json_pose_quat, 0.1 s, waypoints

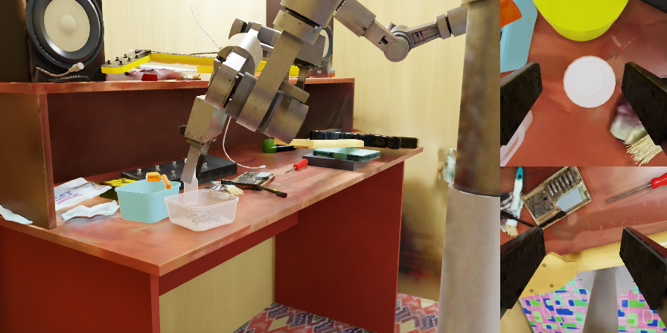R 521 -44 233, 4 20 -98, -12 -97 -20, 56. L 534 318 71, 28 16 -95, 50 -87 0, 60. Camera -222 1051 285, 62 -77 -19, -78 -63 0
{"right": {"position": [0.521, -0.044, 0.233], "rotation": [0.100, -0.993, 0.062, -0.016], "gripper": 0.056}, "left": {"position": [0.534, 0.318, 0.071], "rotation": [0.041, -0.953, -0.256, -0.160], "gripper": 0.060}}

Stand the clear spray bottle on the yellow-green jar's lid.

{"right": {"position": [0.519, -0.045, 0.230], "rotation": [0.096, -0.994, 0.058, -0.014], "gripper": 0.057}, "left": {"position": [0.539, 0.320, 0.054], "rotation": [0.035, -0.954, -0.255, -0.157], "gripper": 0.022}}
